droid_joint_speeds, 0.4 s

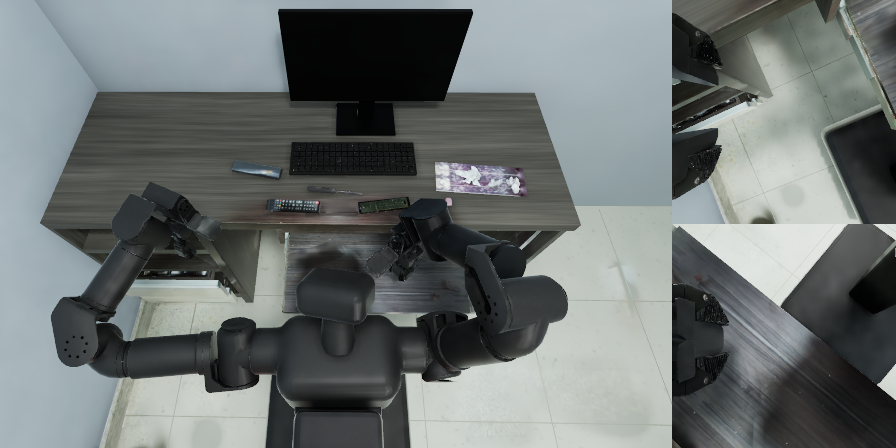R joints -9 -165 -10 -142 -62 -12 49, 247 -175 132, -8 0 -100, 77 64 -6, 0. L joints 135 81 159 -122 14 4 -103, 320 408 173, 0 0 -100, -91 42 0, 45. Camera -148 3 1159, 48 0 -88, 0 -100 0

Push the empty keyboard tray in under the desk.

[-0.24, -0.23, -0.74, -0.54, -1.66, 0.83, -0.20, 1.00, 0.00, 0.00, 0.00, 0.00, 0.00, 0.00, 0.00, 0.45]
